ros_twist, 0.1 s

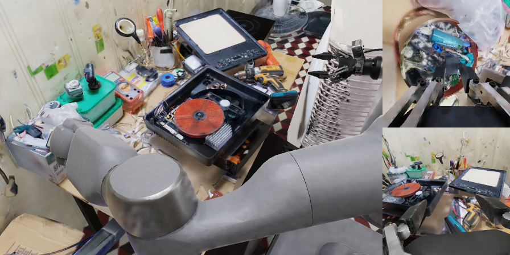R 272 -329 222, 96 20 -22, 21 -98 4, 88. L 636 252 63, 25 -36 -90, 28 -86 43, 24. Camera 133 566 833, 37 -55 -74, -83 -56 0

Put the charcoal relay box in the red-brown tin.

right_twist: {linear: {x: 0.000, y: 0.000, z: 0.000}, angular: {x: 0.00, y: 0.00, z: 0.00}}
right_gripper: {position: 0.088}
left_twist: {linear: {x: 0.002, y: 0.000, z: -0.025}, angular: {x: 0.02, y: 0.00, z: -0.02}}
left_gripper: {position: 0.000}
